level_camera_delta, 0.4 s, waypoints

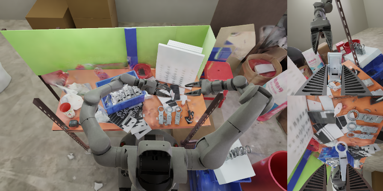R 300 981 680, -77 57 27, -16 24 -96, 53. L 188 1013 673, 95 27 -18, -28 38 -88, 38. Camera 1246, 0 84 54, 100 0 0

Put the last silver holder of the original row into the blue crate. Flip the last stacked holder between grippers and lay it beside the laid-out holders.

R506499500500501500501 L468530478536516531462
